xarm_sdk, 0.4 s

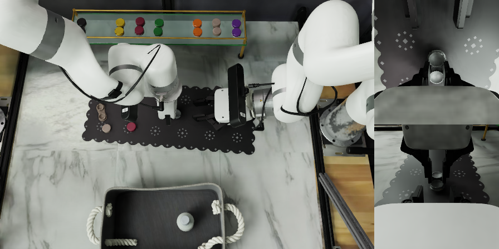R 40 -103 41, 1 94 -34, 100 -1 0, 39. L 41 -21 23, 0 0 -100, -100 1 0, 22. Camera -340 -81 978, 34 1 -94, 1 -100 -1
right.set_servo_cartesian([39.8, -102.6, 40.5, -179.6, -70.1, 89.1])
right.set_gripper_position(373)
left.set_servo_cartesian([41.5, -21.4, 23.0, 179.9, -0.2, -90.5])
left.set_gripper_position(209)

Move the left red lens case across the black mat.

right.set_servo_cartesian([39.9, -102.7, 40.5, -179.7, -70.1, 89.2])
right.set_gripper_position(384)
left.set_servo_cartesian([41.2, -20.1, 19.6, 179.9, 0.0, -90.5])
left.set_gripper_position(189)
